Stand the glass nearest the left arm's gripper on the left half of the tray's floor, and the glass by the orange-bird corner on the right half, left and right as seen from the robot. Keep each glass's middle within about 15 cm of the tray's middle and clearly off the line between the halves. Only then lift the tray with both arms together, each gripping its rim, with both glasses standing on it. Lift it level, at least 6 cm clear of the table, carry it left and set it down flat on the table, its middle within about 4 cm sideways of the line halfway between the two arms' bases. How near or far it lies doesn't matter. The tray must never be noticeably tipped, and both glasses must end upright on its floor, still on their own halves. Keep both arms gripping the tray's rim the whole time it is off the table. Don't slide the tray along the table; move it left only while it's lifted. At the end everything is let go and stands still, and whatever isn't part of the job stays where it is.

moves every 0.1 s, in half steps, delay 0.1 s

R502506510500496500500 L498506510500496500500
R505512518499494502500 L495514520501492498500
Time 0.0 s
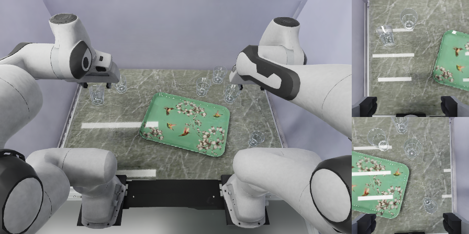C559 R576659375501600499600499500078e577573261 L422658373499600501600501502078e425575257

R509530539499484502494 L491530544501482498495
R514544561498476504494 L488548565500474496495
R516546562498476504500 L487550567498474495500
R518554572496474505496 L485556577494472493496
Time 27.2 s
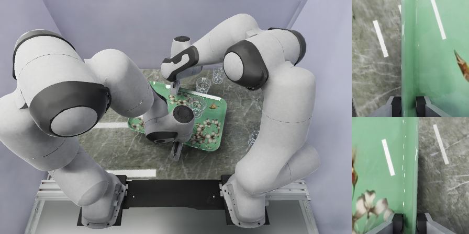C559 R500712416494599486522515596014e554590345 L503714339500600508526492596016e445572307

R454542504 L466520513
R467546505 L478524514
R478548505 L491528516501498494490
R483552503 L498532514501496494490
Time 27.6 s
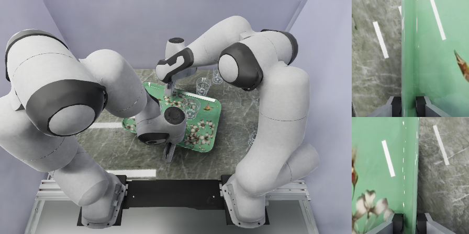C559 R495715416494599486523515596014e552592346 L497716339500600508527492596016e444572307

R486556502 L505538513500496496490
R486560502 L508540512500494496490
R488564503 L511544514500494496490
R489566504 L513548515500494496490
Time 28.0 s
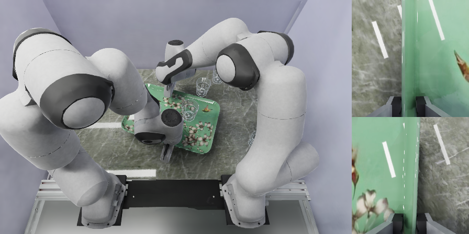C559 R495719416494599485524516596014e551594348 L496720338501600508528492596016e447574311

R489568504 L515552516499494497490
R489570506 L517556516499494497490
R490572507 L517558516499494497490
R490572507 L514558517501494498490
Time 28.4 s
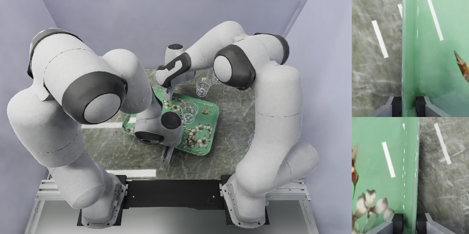C559 R495724416494599484523517596014e550597351 L496725338501600508527492596016e452577314

R490562507 L514548517
R490556507 L513544519
R490552507 L513540519
R490546507 L511534518
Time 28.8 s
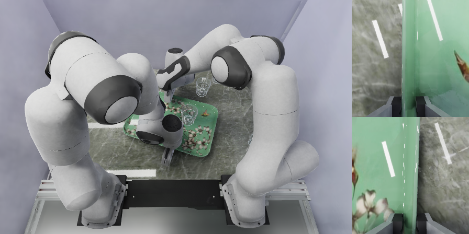C559 R495729416494599484523517596014e550600353 L497729338500600508527492596016e458580316

R490544507 L511532518
R491544505 L510532518
R491544505 L510532518
R491544505 L510532516
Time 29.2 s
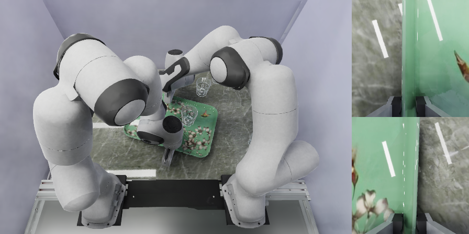C559 R495731416494599484523517596014e549602354 L497731338500600508526492596016e462582316

R491544505 L510532516
R489544504 L509532515
R489540504 L508528517
R489536504 L508524517
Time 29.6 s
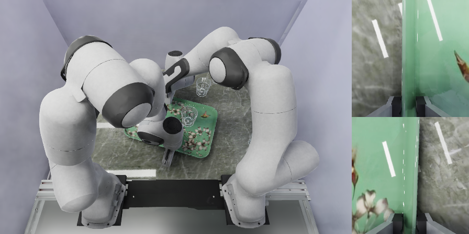C559 R495733416494599484523517596014e549603354 L497733338500600508526492596016e464583316

R489532504 L508520517
R489530504 L508518517
R489528504 L508516517
R489528504 L508516517
R489528504 L509516515
R489528504 L509516515
R489528504 L509516515
R489528504 L509516515
R489528504 L509516515
R489528504 L509516515
R489528504 L509516515
R489530504 L507518514
R490532507 L507520514
R490534507 L508522512
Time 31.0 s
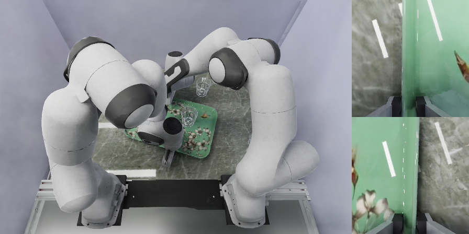C559 R495733416494599484523517596014e549603355 L497734338500600508526492596016e465584316

R490538507 L508524512
R491538505 L508526512
R491538505 L508526512
R490536507 L508524512
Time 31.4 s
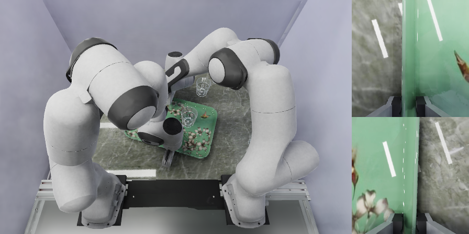C559 R495734416494599484523517596014e549604355 L497735338500600508526492596016e466585316

R490534507 L507520514
R490532507 L507518514
R490530507 L507518514
R490530507 L507516514
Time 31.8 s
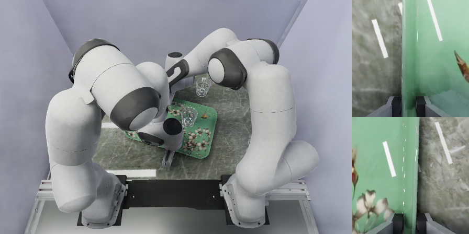C559 R495735416494599484523517596014e549604355 L497735338500600508526492596016e468585316

R490530507 L507516514
R490530507 L507516514
R490530507 L507516514
R490530507 L507516514
R490530507 L507516514
R490530507 L507516514
R490530507 L507516514
R490530507 L507516514
R490532507 L508520512
R490534507 L508522512
R490538507 L508524512
R489540506 L508526512
R489538506 L506524511
R490534507 L508522512
R490532507 L508520512
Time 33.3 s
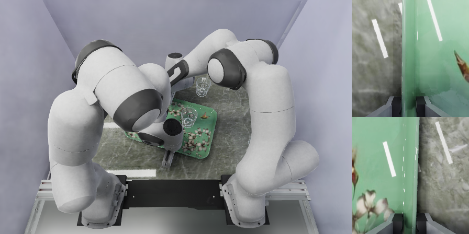C559 R495736416494599484523517596014e548605356 L497736338500600508526492596016e469586316

R490530507 L507518514
R490530507 L507518514
R490530507 L506518511
R490530507 L506518511
R489530506 L506518511
R489530504 L506518511
R491530505 L506516511
R491530505 L506516511
R491530505 L506516511
R491530505 L506516511
R495514502502500496514 L503506508500498496514
R500498500 L500494504
R500498500502500496524 L500494504500498496523
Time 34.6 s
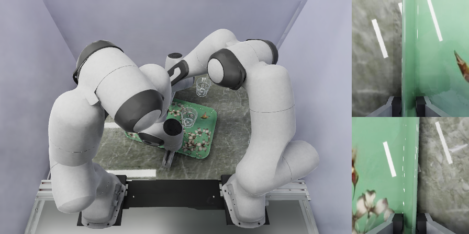C559 R495736416494599484523517596028e548604355 L497736339500600508525492596029e469586316

R501500503502500496510 L499496497499498497510
R501504507502502496506 L499500488499500497505
R502510510 L499506482
R502514510 L500506480
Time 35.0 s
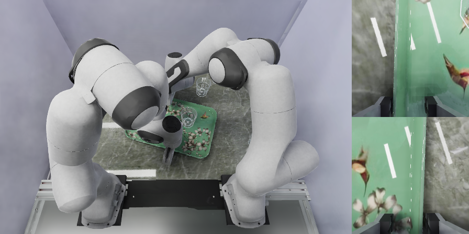C559 R495734415494599484522517596037e549603354 L497735342502600509524491597038e467585317

R500516511 L500506480
R500510511 L501496478
R500504511 L502484481
R500486511 L499458487498500499507
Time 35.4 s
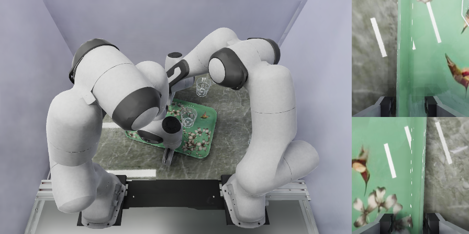C559 R495734415495599484522517596037e549603354 L497735340502600509525491596038e465584317

R498468510 L500432491498500499507
R498440510502502496509 L495414498499500502509
R499418508501502498509 L489404504502500501505
R499400506501502498511 L483408503501502503507
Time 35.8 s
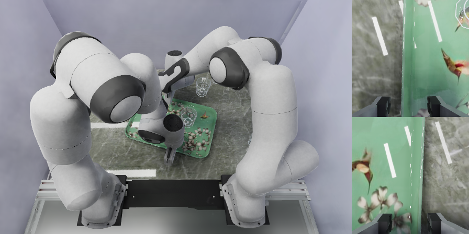C559 R495729416495599484522516596046e549600352 L500726340503600508524491597047e456579315

R499390502501502498505 L479418497
R500390496500502500509 L480428491500504504506
R501394492500504500506 L480434491
R502410490497504501507 L482430492498502504508
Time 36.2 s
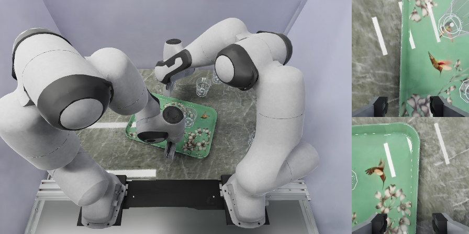C559 R494713417496599486521515597055e552593347 L499714340503600509524491597053e443572306

R504424491 L484422493499502502506
R503448493 L485430493499504502506
R501466494 L487440490
R501482494 L489462486
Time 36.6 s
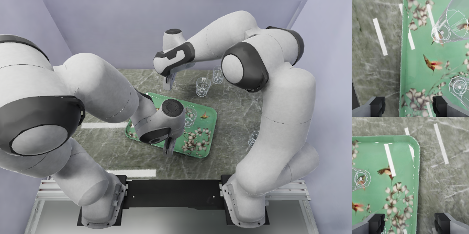C559 R495703417497599486521515597058e553588342 L498704341503600509523490597059e436569296

R499492493 L491482487
R498496495 L491496487
R498498495 L492504490
R497496497 L493506490
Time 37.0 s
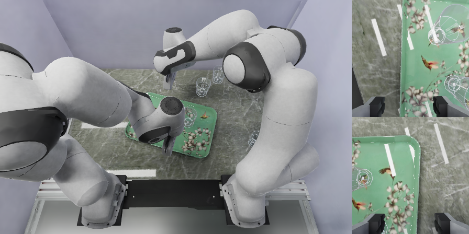C559 R495703416497599485521515597058e554587342 L498701340503599510524489596059e432568291

R497496497 L495504491
R496496498 L497504492
R498496499 L499502493
L500500496
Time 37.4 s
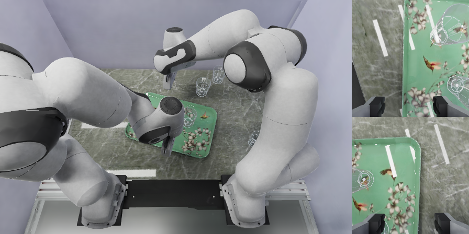C559 R495702416496599484523516596058e554587342 L497702339502600508525491596059e432568291

hold
hold
hold
hold
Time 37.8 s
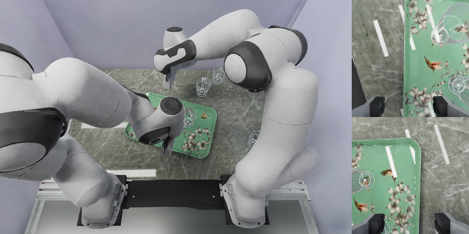C559 R495702416495599484523516596058e554587342 L497702339502600508525492596059e432568291

hold
hold
hold
hold
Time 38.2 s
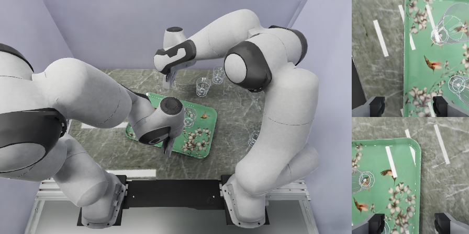C559 R495702416495599484523516596058e554587342 L497702339502600508525492596059e432568291

hold
hold
hold
hold
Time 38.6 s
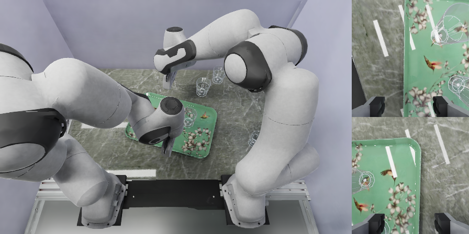C559 R495702416495599484523516596058e554587342 L497702339502600508525492596059e432568291

hold
hold
hold
hold
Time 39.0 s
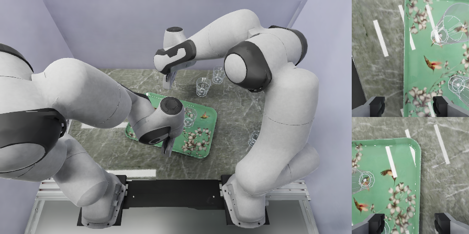C559 R495702416495599484523516596058e554587342 L497702339502600508525492596059e432568291

done
